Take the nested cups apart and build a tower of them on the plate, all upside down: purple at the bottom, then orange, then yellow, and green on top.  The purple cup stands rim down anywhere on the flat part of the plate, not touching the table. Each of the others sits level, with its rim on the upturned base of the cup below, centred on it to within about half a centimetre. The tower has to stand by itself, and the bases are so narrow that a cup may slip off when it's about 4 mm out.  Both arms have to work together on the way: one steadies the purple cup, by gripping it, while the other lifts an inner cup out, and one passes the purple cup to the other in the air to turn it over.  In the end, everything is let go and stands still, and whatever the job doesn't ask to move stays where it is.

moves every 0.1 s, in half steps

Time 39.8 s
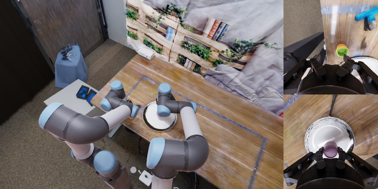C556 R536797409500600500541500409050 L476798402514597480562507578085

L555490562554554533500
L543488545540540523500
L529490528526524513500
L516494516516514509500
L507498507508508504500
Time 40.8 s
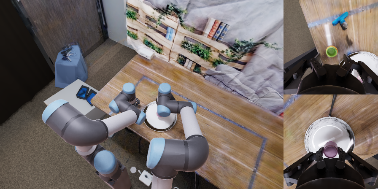C556 R536797409500600500541500409050 L482796409500600500577500564085

hold
hold
hold
hold
R500510500 L500512500500500500486
R500522500 L498524501500500500486
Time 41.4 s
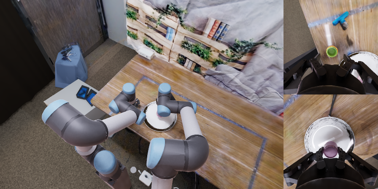C556 R536797409500600500541500409050 L482797409500600500577500564085

R500532500 L499534503500500500486
R500542500 L498542504
R500546500 L498546504
R499548498 L497548502
R501546497 L497544502
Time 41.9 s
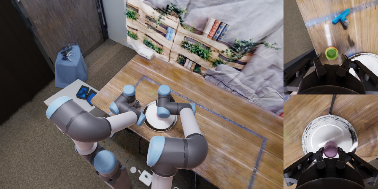C556 R536803409500600500541500409050 L482802409500600501577499564071

R501544497 L497538502
R501538497 L497530502
R499532498 L497524502
R500524500 L497518502
R500518500 L498512501
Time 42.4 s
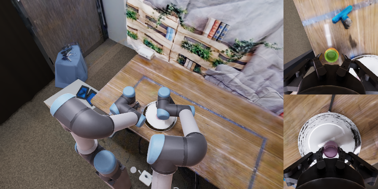C556 R536808409500600500541500409050 L482806409500600501577499563071

R500512500 L497508499
R501508497 L497506499
R501506497 L497504499498498501460
R501504497 L498504501498498501460
R499504498500500500535 L498502501498498501460
